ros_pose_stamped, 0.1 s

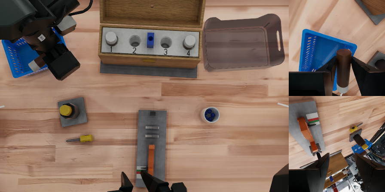R -104 28 127, 60 37 -71, -2 89 45, 44. L 198 228 92, -3 2 -100, -79 -61 1, 26. Camera 2 1 858, 11 0 -99, 0 -100 0
right_pose: {position: {x: -0.1039, y: 0.0275, z: 0.1267}, orientation: {x: 0.063, y: 0.921, z: 0.224, w: 0.311}}
right_gripper: {position: 0.0438}
left_pose: {position: {x: 0.1978, y: 0.2284, z: 0.0924}, orientation: {x: -0.898, y: 0.439, z: 0.018, w: 0.000}}
left_gripper: {position: 0.0256}

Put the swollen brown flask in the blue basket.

right_pose: {position: {x: -0.1039, y: 0.0274, z: 0.1266}, orientation: {x: 0.063, y: 0.922, z: 0.224, w: 0.311}}
right_gripper: {position: 0.0443}
left_pose: {position: {x: 0.2076, y: 0.2419, z: 0.0917}, orientation: {x: -0.886, y: 0.464, z: 0.015, w: 0.006}}
left_gripper: {position: 0.0000}
